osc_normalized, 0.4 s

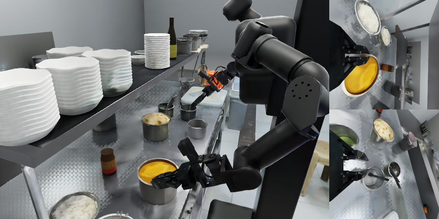R 305 -248 138, 62 11 -78, -8 -98 -21, 31. L 259 502 123, 87 4 -49, 5 -100 1, 8. Camera -6 1089 701, 33 -85 -40, -93 -36 0

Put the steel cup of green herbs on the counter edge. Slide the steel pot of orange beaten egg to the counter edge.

[0.079, -0.202, -0.047, 0.066, 0.170, -0.265, 0.38, 0.000, 0.000, 0.000, 0.000, 0.000, 0.000, 1.00]
